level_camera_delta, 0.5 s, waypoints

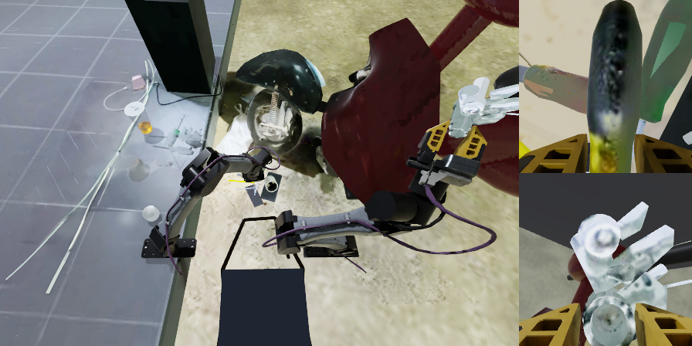R 365 314 254, 23 -71 66, 82 -22 -52, 31. L -24 984 489, 1 96 27, 99 -4 10, 26. Camera 896, 0 89 46, 100 -1 0

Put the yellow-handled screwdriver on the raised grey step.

R589541475493516532469 L471394519525498496474
